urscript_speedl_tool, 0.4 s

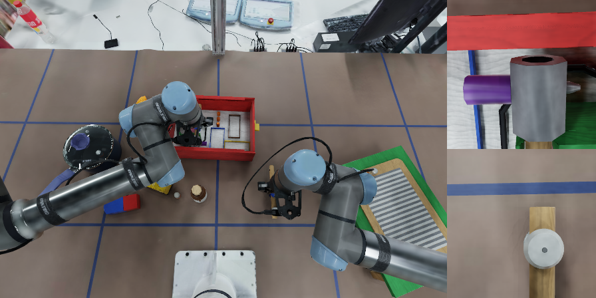R 184 741 127, 0 100 0, -100 0 2, 23. L -91 724 376, 4 96 26, -100 2 7, 23. Camera 788, 1 93 36, 100 -1 0

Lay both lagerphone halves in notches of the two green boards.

speedl(in_tool([0.000, 0.000, 0.000, 0.00, 0.00, 0.00]), a=5) # right
rq_move(255) # right
speedl(in_tool([-0.006, 0.002, -0.015, 0.00, 0.00, 0.00]), a=5) # left
rq_move(143) # left
